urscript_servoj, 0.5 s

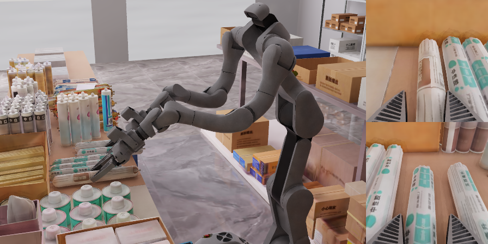R joints -38 3 -20 -100 28 -56 -42, 694 -79 32, 78 -6 -62, -7 -100 0, 66. L joints 22 13 21 -82 -37 50 26, 789 161 35, 79 -2 -62, -3 -100 0, 57. Base. Camera 917 1751 825, -28 -90 -34, -95 30 0
servoj([-0.6615, 0.0596, -0.3467, -1.7503, 0.4815, -0.9695, -0.7373]) # right
rq_move(114) # right
servoj([0.3833, 0.2258, 0.3588, -1.4293, -0.6481, 0.8721, 0.4479]) # left
rq_move(135) # left
set_base([0.000, 0.000, 0.0000])

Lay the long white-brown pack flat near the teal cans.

servoj([-0.6613, 0.0583, -0.3467, -1.7485, 0.4810, -0.9589, -0.7343]) # right
rq_move(118) # right
rq_move(138) # left
